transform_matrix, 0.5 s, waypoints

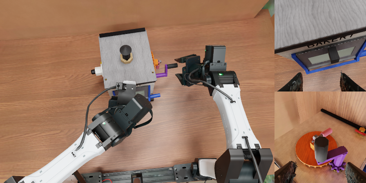R 398 -196 224, 55 47 -69, -76 -6 -65, 54. L 277 19 254, 69 -6 -73, -16 -98 -7, 44. Camera 54 -9 947, 34 -2 -94, -9 -100 -1
right matrix: 0.345 -0.760 0.550 0.398 -0.880 -0.059 0.471 -0.196 -0.326 -0.647 -0.690 0.224; gripper: 0.054
left matrix: 0.710 -0.162 0.686 0.277 -0.164 -0.984 -0.063 0.019 0.685 -0.068 -0.725 0.254; gripper: 0.044

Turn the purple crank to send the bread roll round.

right matrix: 0.347 -0.760 0.549 0.398 -0.879 -0.060 0.473 -0.196 -0.326 -0.647 -0.689 0.224
left matrix: 0.500 -0.546 0.672 0.242 -0.579 -0.788 -0.209 0.047 0.644 -0.284 -0.710 0.218
